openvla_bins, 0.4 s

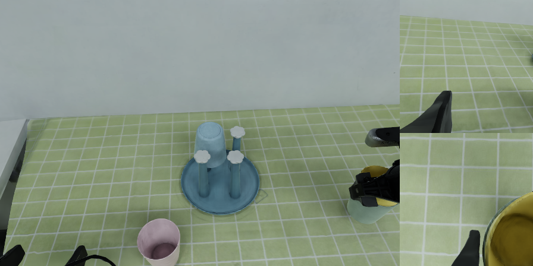R 323 103 520, 0 31 95, 100 -8 3, 74. L -222 180 418, 15 -46 87, 98 -6 -20, 100. Camera 573, -4 -69 -72

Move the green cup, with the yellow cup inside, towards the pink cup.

86 138 122 126 101 101 177 128 128 128 128 128 128 255
